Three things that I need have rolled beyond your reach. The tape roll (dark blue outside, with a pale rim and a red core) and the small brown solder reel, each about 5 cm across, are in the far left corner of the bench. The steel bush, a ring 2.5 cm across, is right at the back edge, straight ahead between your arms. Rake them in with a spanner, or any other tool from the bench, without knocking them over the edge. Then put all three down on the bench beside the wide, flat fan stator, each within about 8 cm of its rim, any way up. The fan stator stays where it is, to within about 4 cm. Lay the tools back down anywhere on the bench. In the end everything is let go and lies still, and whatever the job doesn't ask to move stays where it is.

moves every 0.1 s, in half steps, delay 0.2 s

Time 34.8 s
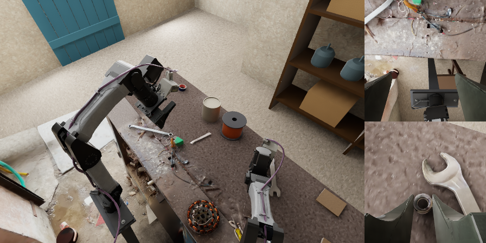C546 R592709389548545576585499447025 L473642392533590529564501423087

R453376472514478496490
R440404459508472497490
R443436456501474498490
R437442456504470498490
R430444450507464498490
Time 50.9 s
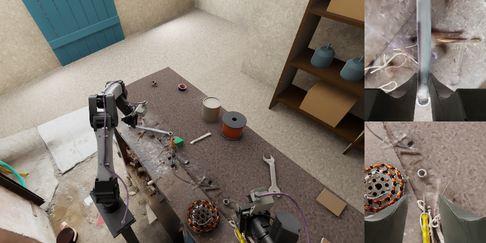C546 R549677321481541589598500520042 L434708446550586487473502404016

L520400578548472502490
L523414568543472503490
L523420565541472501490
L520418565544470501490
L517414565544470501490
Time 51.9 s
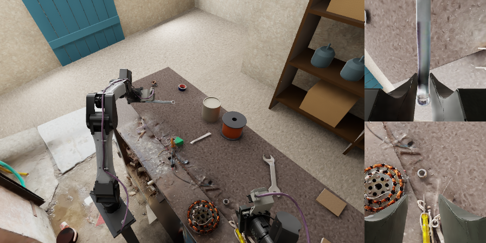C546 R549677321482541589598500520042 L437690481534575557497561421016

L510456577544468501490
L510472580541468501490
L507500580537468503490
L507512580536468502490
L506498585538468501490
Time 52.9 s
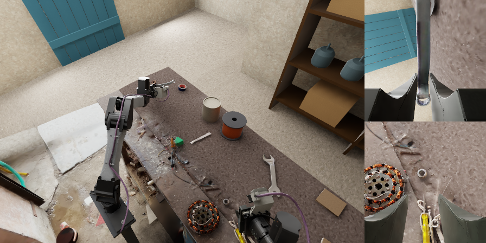C546 R549677321482541589598500520042 L442693514506536593507593464016

L550490546508492497490
L539482534507494495490
L529480525508496494490
L521474521509496492490
L518476519508496494490
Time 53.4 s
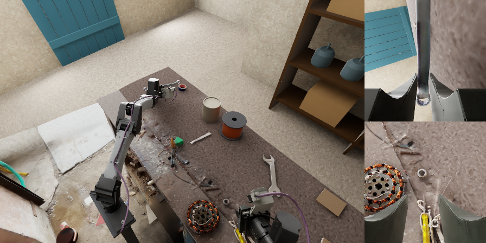C546 R549677321482541589598500520042 L450701522502536593505593464016

L518476516508496494490
L518478513508496494490
L516484509507498495490
L516488506504498495490
L515492505
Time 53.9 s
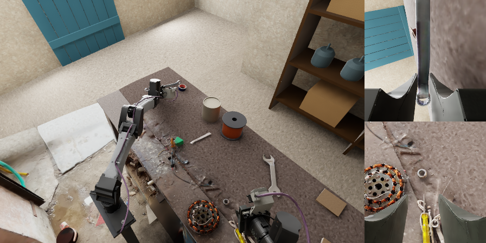C546 R549677321482541589598500520042 L451703524501535593506593465016

L515494505
L515498505
L515502505501498498490
L515500505
L513496503
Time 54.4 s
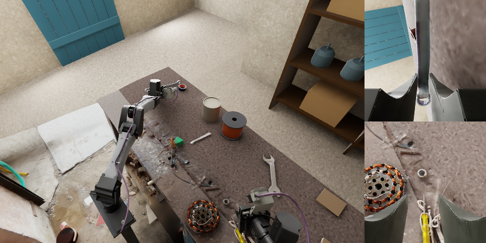C546 R549677321482541589598500520042 L451703524501535593507593465016

L514494502
L514494502
L514494502
L514494502
L514494502
L511494502
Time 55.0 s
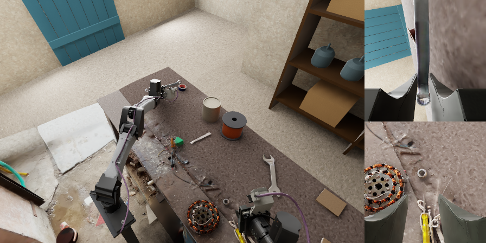C546 R549677321482541589598500520042 L451704524501536593508593464016

L507492501
L503492503
L502492501
L502492501
L502494501
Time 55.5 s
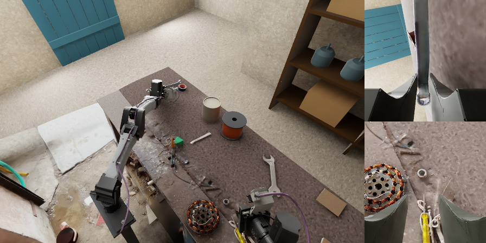C546 R549677321482541589598500520042 L453704524500536593508593464016

L502494501
L500494500
L499492502
L499494502
L499494502
L499494502
L499494502
L506494500503502500490
L514494499502504501490
L525496498500508503490
L536498495499510504490
L539498497499520507490
L541496501499526507490
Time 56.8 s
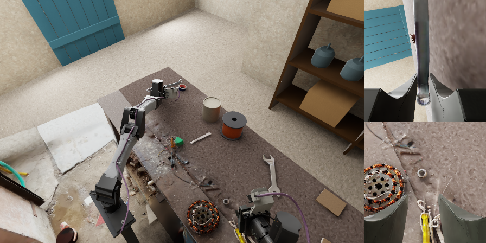C546 R549677321482541589598500520042 L455703524501534594507594466016

L532498506499538507490
L525498508500544506490
L523498507500554506490
L512498505502558504490
L506496500502560504490
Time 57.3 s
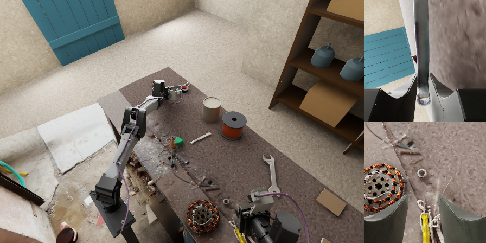C546 R549677321482541589598500520042 L464704524518535592499594465016

L509496492503562505490
L520496480505564504490
L526496473505566504490
L524498463505564504490
L520494459506564502490
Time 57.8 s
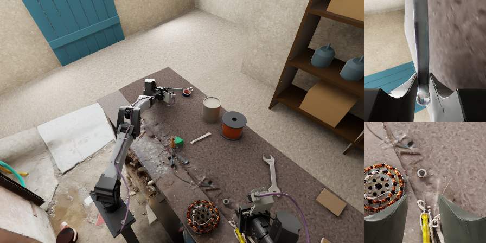C546 R549677321482541589598500520042 L465704525547534582487594468016

L504492461507554501490
L490490465506546500490
L457492479504526498490
L431490491501510496490
L425492498498500496490
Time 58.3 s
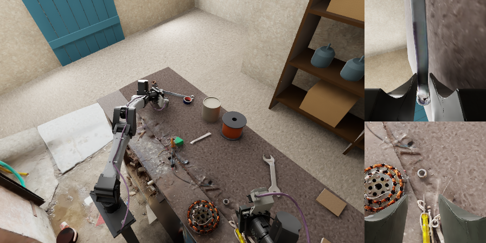C546 R549677321482541589598500520042 L466705520569533564478594474016

L413468509500488497490
L406444517501480496490
L418410522505474497490
L427376524511470499490
L434352527516464500490
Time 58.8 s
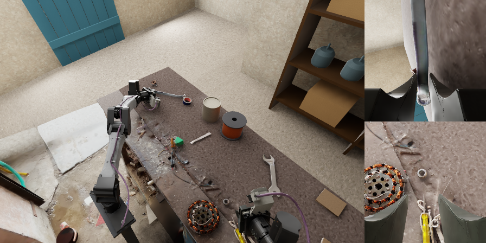C546 R549677321482541589598500520042 L452706521567533567481594472016

L452362519517472499490
L446370519517468499490
L437400517510460498490
L423420518507450498490
L413426518507444498490
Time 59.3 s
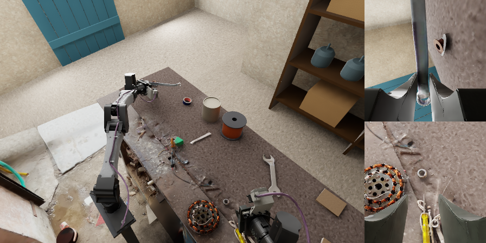C546 R549677321482541589598500520042 L443691526553529580485596475016

L409424514508440497490
L407424507510438495490
L408422502511438494490
L412428495509438492490
L416430490512438492490
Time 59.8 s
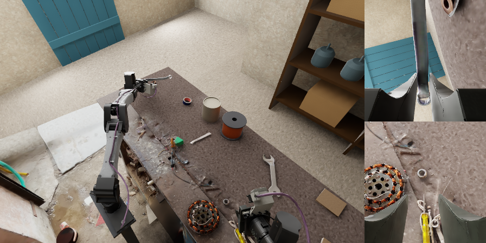C546 R549677321482541589598500520042 L429690529524529593495596471016

L421436487512440492490
L425446483512442492490
L433468482511450494490
L442488484508456494490
L458518487501468496490
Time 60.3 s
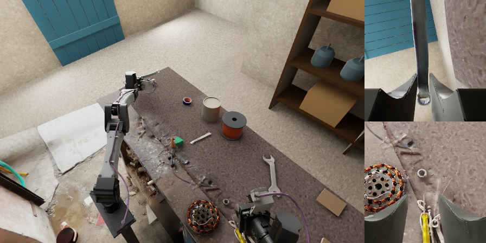C546 R549677321482541589598500520042 L416689528492528596507596473016

L472542489497478497490
L484560491493486499490
L488562492492490501490
L491544495494494500490
L493532496496494499490
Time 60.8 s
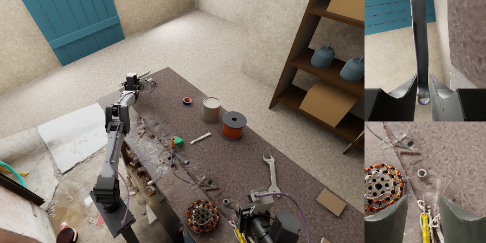C546 R549677321482541589598500520042 L410693526477528593512596474016

L494524498
L494524498497496500490
L494522498
L494518498
L496518499497498500490
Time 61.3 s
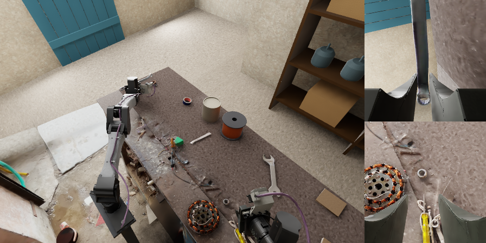C546 R549677321482541589598500520042 L410700525476531592513595471016

L494522498
L495526496
L494518498
L496512499
L494510498
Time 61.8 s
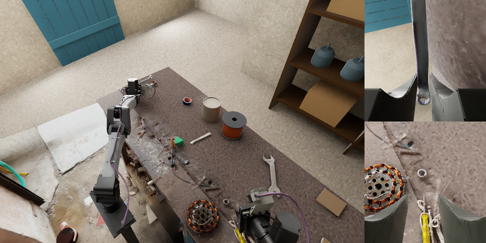C546 R549677321482541589598500520042 L410703525476532592513595470016

L494510498
L496508499
L496508499
L496506499
L496504499
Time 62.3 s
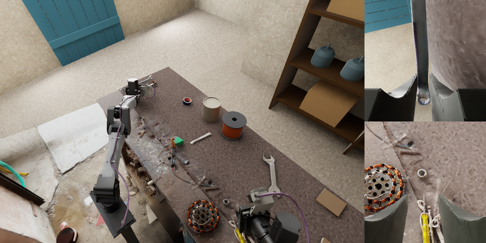C546 R549677321482541589598500520042 L410703525476533591513594470016

L496498499
L496496499
L497498500
hold
hold
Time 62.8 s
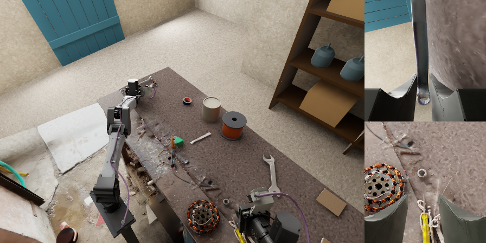C546 R549677321482541589598500520042 L409704525475533591513594469016

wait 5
L519496503500504503490
L537496506498510506490
L545496510499520507490
L551494515499528507490
L542498518498540506490
L534504519495550506490
L531504516498558506490
L521502513498562506490
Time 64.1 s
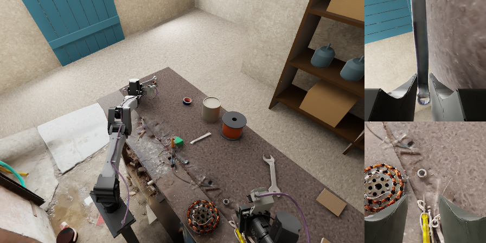C546 R549677321482541589598500520042 L415703527485532594508595469016

L519504506498564506490
L527506497498566506490
L539504489499568504490
L547504482500570503490
L550506472500570503490
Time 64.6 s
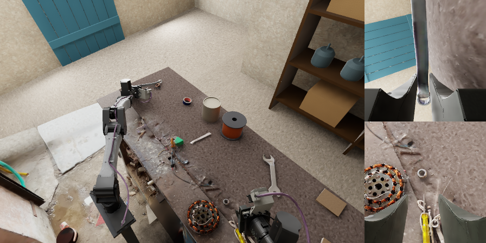C546 R549677321482541589598500520042 L416703529515531594496595469016

L546504466503570503490
L534502461503564503490
L523502459504558501490
L500500463504544501490
L483496467504530498490
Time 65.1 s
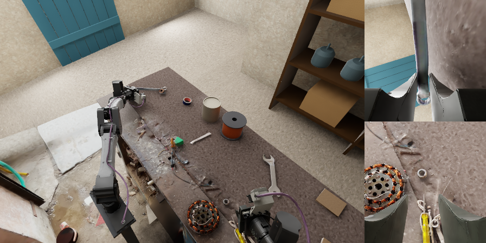C546 R549677321482541589598500520042 L420704526546531583486595472016

L458498475501514498490
L437502478497502495490
L426506481494494495490
L433504476489488491490
L444502473483484486490
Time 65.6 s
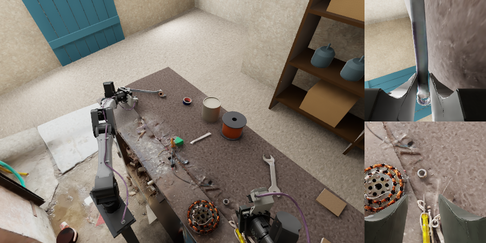C546 R549677321482541589598500520042 L411704523553530580484595475016

L469488463477480480490
L480458459476474482490
L488438453474470481490
L497424452474466478490
L508418451474466475490
